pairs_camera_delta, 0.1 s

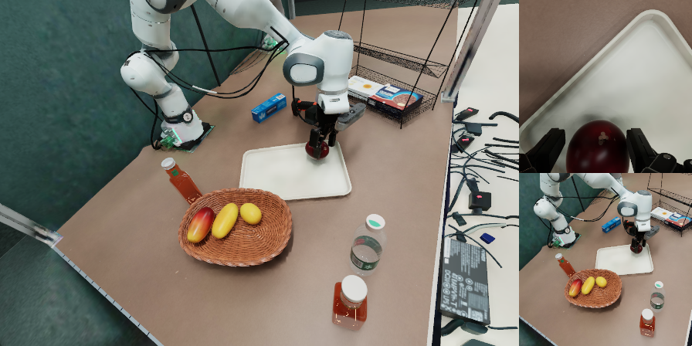R 229 -78 804, 10 74 66, -71 52 -47, 68. Camera 635, -21 -65 -73

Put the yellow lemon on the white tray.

position x=+3 y=-2 z=-6 rotation rx=-0.2 ry=+0.2 rz=+0.1
